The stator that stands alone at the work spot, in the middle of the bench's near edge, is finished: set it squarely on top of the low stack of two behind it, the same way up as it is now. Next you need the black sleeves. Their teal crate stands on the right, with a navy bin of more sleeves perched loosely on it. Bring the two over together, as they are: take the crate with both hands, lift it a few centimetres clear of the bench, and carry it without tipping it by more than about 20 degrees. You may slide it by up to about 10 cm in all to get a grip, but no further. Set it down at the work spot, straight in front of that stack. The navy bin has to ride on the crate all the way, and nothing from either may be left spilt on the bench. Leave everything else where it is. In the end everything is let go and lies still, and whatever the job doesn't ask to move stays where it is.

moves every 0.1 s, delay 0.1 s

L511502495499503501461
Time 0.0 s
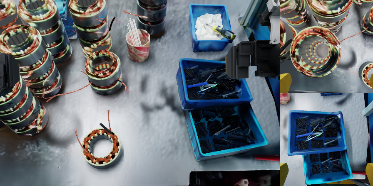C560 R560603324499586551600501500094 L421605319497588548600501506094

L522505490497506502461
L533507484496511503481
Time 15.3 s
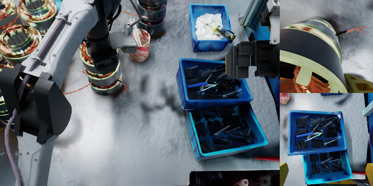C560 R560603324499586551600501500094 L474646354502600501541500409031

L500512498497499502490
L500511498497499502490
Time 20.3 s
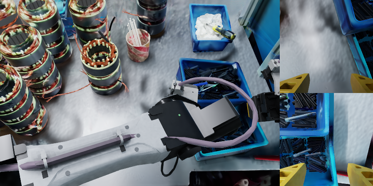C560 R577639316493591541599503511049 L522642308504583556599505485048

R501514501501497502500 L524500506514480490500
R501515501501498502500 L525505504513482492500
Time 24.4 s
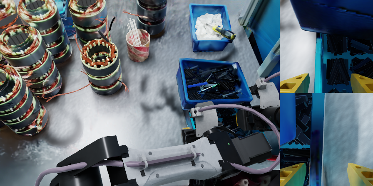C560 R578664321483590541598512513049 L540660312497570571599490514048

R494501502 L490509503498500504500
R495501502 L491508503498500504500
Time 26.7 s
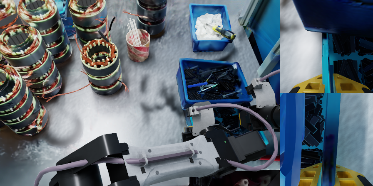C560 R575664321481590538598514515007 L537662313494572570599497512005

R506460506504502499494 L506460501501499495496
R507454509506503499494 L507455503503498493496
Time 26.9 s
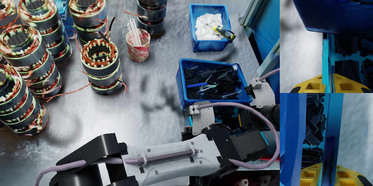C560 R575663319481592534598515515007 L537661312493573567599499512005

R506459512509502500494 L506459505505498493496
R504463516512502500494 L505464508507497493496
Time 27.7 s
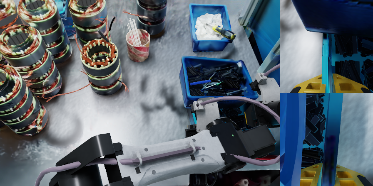C560 R577656319485593532598511514007 L539656312494574567599497511004

R498488510507501504494 L499483504504498496497
R498494507505501504494 L499488501501499496497
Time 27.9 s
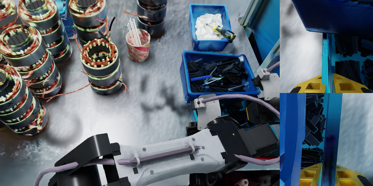C560 R577653320485592536598511515007 L539653313494572569599497512004

R499496505504501504494 L500490500501499496497
R499496505504501504494 L500490500501499496497
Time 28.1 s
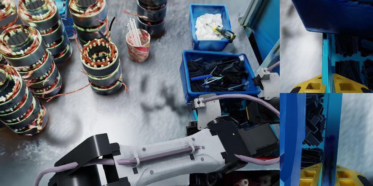C560 R577653320485592536598511515007 L539653313494572569599497512004

R499496505504501504494 L499491500500499497497
R499496505503501503494 L499492499500499497497
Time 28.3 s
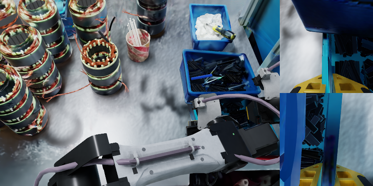C560 R577653320484592537598511515007 L538653313494571570599497512004

R499496505503501503494 L500492499500499496497
R499496505503501503494 L500492499500498496497
R499497505503501503494 L500492500500498496497
R499496505503501503494 L500492499500499496497
R499497505503501503494 L500492499500499496497
R499497505503501503494 L500492499500499496497
R499497505503501503494 L500492499500499496497
R499497505503501503494 L500492500500498496497
R493497501503501503494 L493492496500499496497
R486497497503502503494 L487492492500499496497
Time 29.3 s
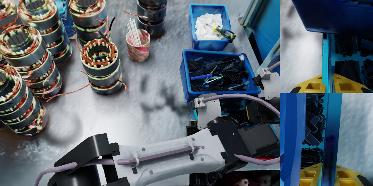C560 R577653320484592537598511515007 L538652313494571570599497512004

R474497490503502503494 L474493486500499497497
R464503485502503504494 L464496482499500498497
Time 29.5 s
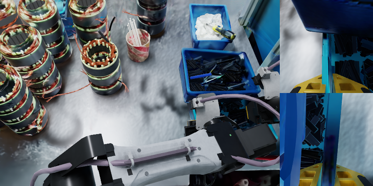C560 R575650320485591539598510515007 L537651313495570571599495511004

R458509482500504505494 L458501480497501498497
R457511482498504504494 L457503481496501498497
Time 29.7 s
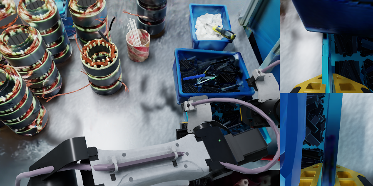C560 R569649317485590541598510515007 L530649310495569572599495511004

R461512484497505504494 L459505483496501498497
R463513485497506503494 L460505485496502498497
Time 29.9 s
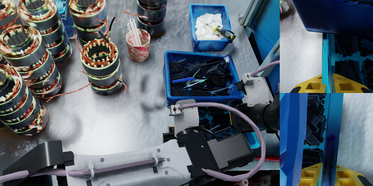C560 R561648315484589542598511515007 L523649308496569572599496510004

R462514485497507502494 L459507486496502498496
R462515486496508502494 L459506486495502498496
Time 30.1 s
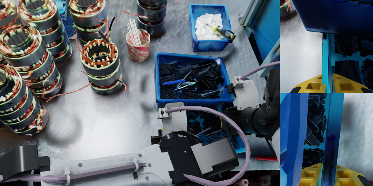C560 R555648312484589542598511515007 L516648306497569573599496509004

R463514487496508502494 L459506488495502498496
R465515488496509501494 L460507490495503498496
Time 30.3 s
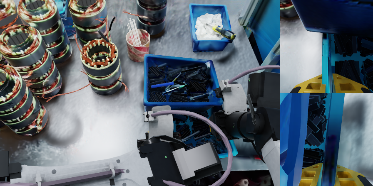C560 R547648310483589542598512515007 L509648304497569573600496508004

R466515489496509500494 L461508491495503497496
R466515490496510500494 L461508491496502497496
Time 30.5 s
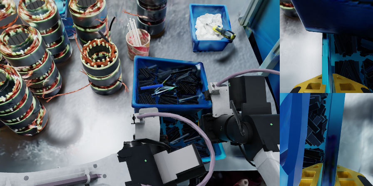C560 R540648308482589542598512515007 L502648302498569572600496507004

R467514491497510499494 L461507492496502497496
R469513492498511498494 L462507493497502497496
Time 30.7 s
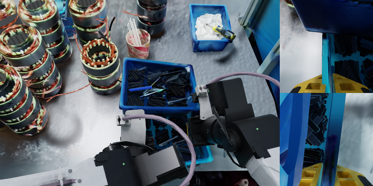C560 R533648306482589541598513514007 L494648301499570572600496506004

R469513494498511497494 L462507495497502497496
R469513496499511496493 L462507496497502497496
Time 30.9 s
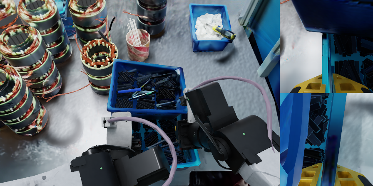C560 R526649304482590540598514513008 L487648299500570571600497504004

R471510498500511496493 L463504497498501497496
R471505501503510495493 L463500499500501496496
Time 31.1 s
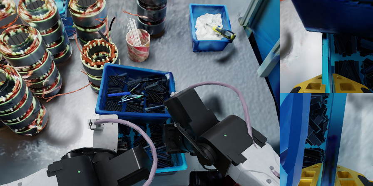C560 R519651302482591538598515511008 L480650298501572569600497502004

R470501504504510495493 L462497501502500496496
R471501506505509494493 L463497502502500497496
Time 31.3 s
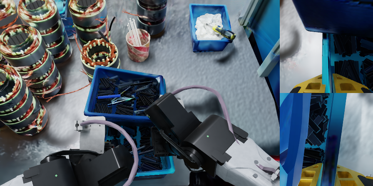C560 R512651301482591537598515510008 L473651297502573568600496501005

R471502507506509494493 L463498503502500497496
R470504507507509494493 L462500503502500498496
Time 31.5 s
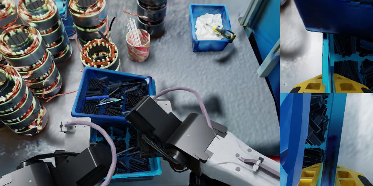C560 R504651300482592536598515509008 L466651296503574568600495501005

R473505507507509494493 L466500503503500498496
R480511508507509494493 L473507504503500498496
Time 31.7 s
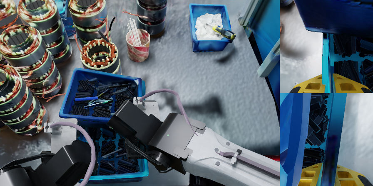C560 R497652299483592535598515508008 L458651295503574568600495501005

R488516509508509494493 L481512505503501498496
R495517510508509494493 L487512506502501498496
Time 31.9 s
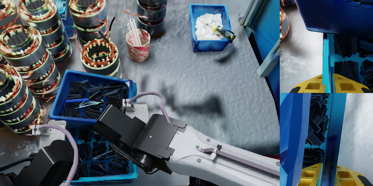C560 R492654298483592535599515508008 L453653295503573568600495501005

R502516511509508494493 L495512506502501498496
R507516512509508494493 L500511506502501498496
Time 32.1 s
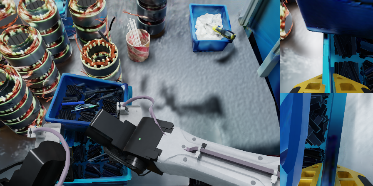C560 R489657298483592534599515507008 L450656295503573568600495501005

R510516512510507494493 L502511505502501497496
R512516510509507494493 L504511504500501497496
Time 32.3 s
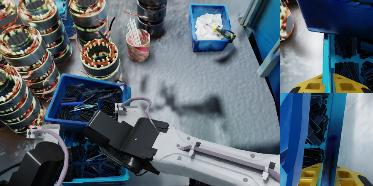C560 R488658298483592534599515506008 L449657295502572569600496501005

R514515509509507493493 L506511503499501497496
R515515509509507493493 L507510503499501496496
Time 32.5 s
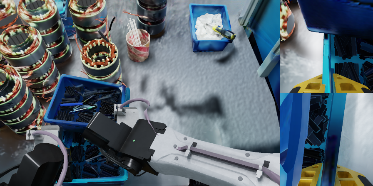C560 R487659298483592535599516506008 L448658295502571570600496501005

R515516510509506493493 L507511503499500496496
R515517510509506493493 L507512503500500496496
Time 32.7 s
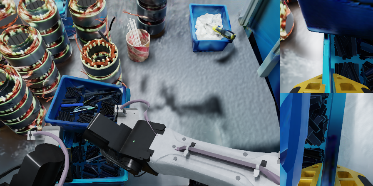C560 R487660298483592535599516505008 L448659296502571570600497500005

R515517509509506493493 L507513502499500495496
R515516507508505493493 L507511501498501495496
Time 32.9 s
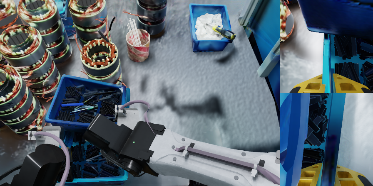C560 R487661299483592536599516505008 L448660296502570571600497501005

R516514506507505492493 L508510500497501495496
R516513505506505492493 L509509499497501495496
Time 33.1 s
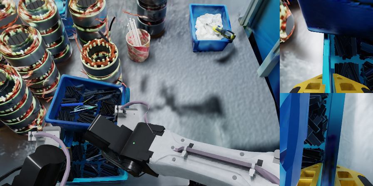C560 R487662299483591537598517505008 L448660297501569572600497501005

R516512505506505492493 L509509499496501495496
R516513505506505492493 L509509499496501495496
R516512505506505492493 L509509499497501495496
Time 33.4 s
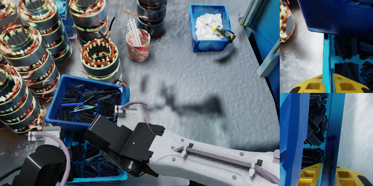C560 R487662299483591537598517505008 L448660297501569572600497501005

R516512505506505492493 L508508498496501495496
R515510504505504492493 L507507497496500495496
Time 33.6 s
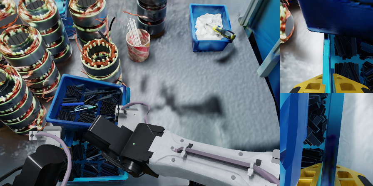C560 R487662300483591538599517504007 L448661297501569572600498500005

R515509503505503492493 L506506497496500495496
R514508503504502493493 L506505497497500495496
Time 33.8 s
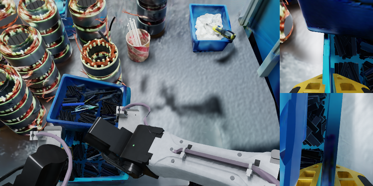C560 R487663300484590540599516502007 L449661297502569572600497500005

R512507503503501493493 L505504498497500496495
R511505503502501494494 L503502498498500497495
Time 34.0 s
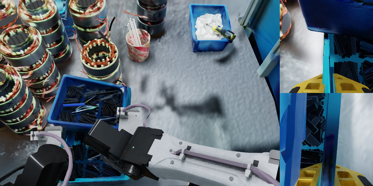C560 R488663300485590542599515502007 L449662297503570571600495501006

R510505502501500495494 L502501498
R509504501501500495494 L501501499
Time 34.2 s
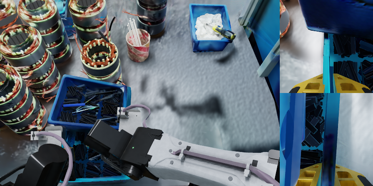C560 R488664300486589542599515502007 L450662297503570571600494501006

R508504501501500496494
R507504501500500496494
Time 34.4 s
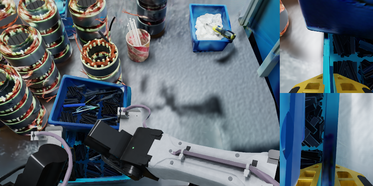C560 R489664301487589543599514502007 L450662297504571571600493501006

R506504501500500496494
R506503501500500497494
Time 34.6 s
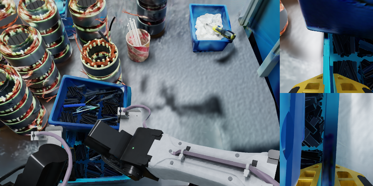C560 R489664301487589543599514502007 L450662297504571570600493501006

R505503501
R505503501
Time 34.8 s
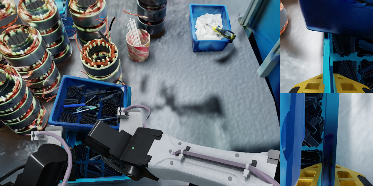C560 R489664301487589543599514502007 L450662297505571570600492501006

R505503501
R505503501
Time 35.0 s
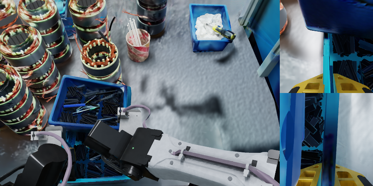C560 R489664301487589543599513502007 L450662297505571570600492501006

R505503501
R505503501
R505503501
R505503501
R505503501
R504503501
R504501501500500498536 L499498500500501501537
R504500501500500498536 L499496500501501501537
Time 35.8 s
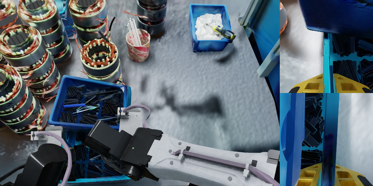C560 R490664301488589544599513501013 L451663297506572570599490502013

R500488498500498499523 L498488500502503506523
R491477494499493501500 L497480501503505509500
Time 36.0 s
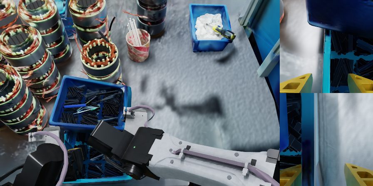C560 R493665302494589545599509495042 L451663296508573568599484506041

R490456492498491503500 L496464502505506510500
R489438491500491505500 L496452503507507510500
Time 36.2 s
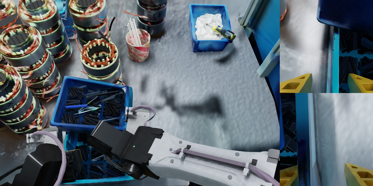C560 R496664301499590544600505493042 L450662294507574566598483508042

R492424493501490509500 L494446502507508511500
R497422494502490510500 L492445501507508511500
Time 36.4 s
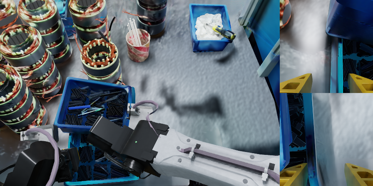C560 R498656300501590543600503492042 L450655294507574567598482509042

R506426493501490509500 L487446501506508511500
R511429495501489508500 L484448501505508512500
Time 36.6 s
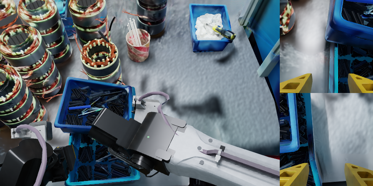C560 R502645299501590544600504491042 L449647293508573568598481509042

R511438495500488508500 L483455502505510513500
R507446495500487508500 L486462502504512514500
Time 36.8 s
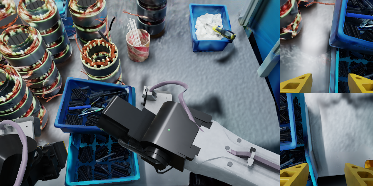C560 R507635299501590544599504489042 L446639292507572569597480512042

R497464494499486507500 L491476502503514515500
R488477493498485507500 L497486503502515515500
